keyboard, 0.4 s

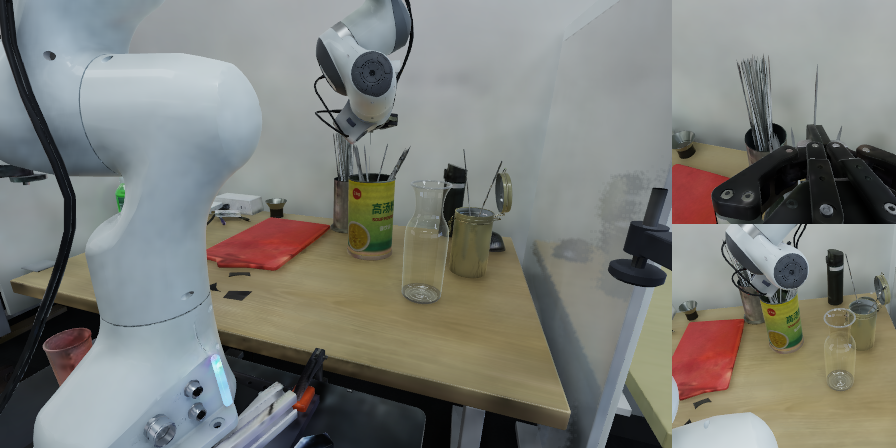R 92 42 951, 9 28 96, 100 1 -10, 2. Camera 386, 0 31 95, 100 0 0

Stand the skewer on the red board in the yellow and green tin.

> f22 s5 x2
